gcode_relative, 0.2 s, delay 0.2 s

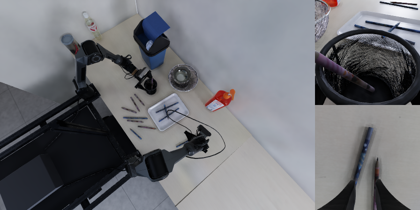R 368 -415 62, 11 -5 -99, 11 -99 6, 25. L 373 64 67, 23 -88 -41, -97 -26 0, 86. Camera 191 -265 911, 16 21 -97, 79 -61 0

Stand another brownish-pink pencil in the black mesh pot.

T1 G91 G1 X0.9 Y-4.9 Z-3.5 A0.6 B1.6 C0.1 S25.7
T2 G91 G1 X0.0 Y0.0 Z0.0 A0.0 B0.0 C0.0 S69.7
